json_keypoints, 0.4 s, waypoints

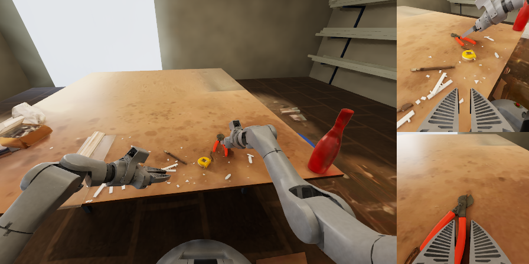R 641 -132 30, 75 17 -65, 21 -98 0, 32. L 357 166 72, 54 -55 -64, -71 -70 0, 25. Base. Camera -113 26 598, 84 0 -55, 0 -100 0
{"right": {"points": [551.6, -152.3, 107.7, 635.6, -107.2, 30.4, 646.6, -157.7, 30.2]}, "left": {"points": [292.7, 231.7, 149.4, 341.2, 150.2, 72.5, 373.4, 182.1, 72.4]}, "base": [0.0, 0.0, 0.000]}

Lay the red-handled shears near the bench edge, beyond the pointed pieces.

{"right": {"points": [552.9, -151.6, 97.7, 636.7, -105.8, 20.3, 648.1, -157.9, 20.2]}, "left": {"points": [292.6, 231.6, 149.4, 341.4, 150.4, 72.4, 373.3, 182.1, 72.3]}, "base": [-0.2, 0.1, 0.000]}
